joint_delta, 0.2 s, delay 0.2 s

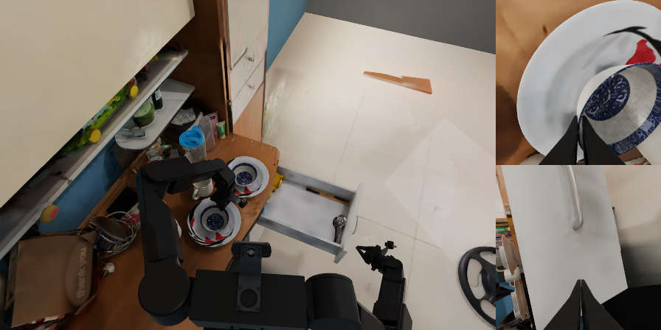R joints 9 38 -13 -63 -102 11 62, 328 -460 -74, 64 57 -52, -36 -37 -86, 0. L joints 84 -21 -115 70 73 -67 -60, 414 142 64, -26 13 -96, -86 42 29, 5. Camera -141 -5 1199, 57 4 -82, 7 -100 0

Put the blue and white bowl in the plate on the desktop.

R452467512611543565505501 L483491521490499493482495
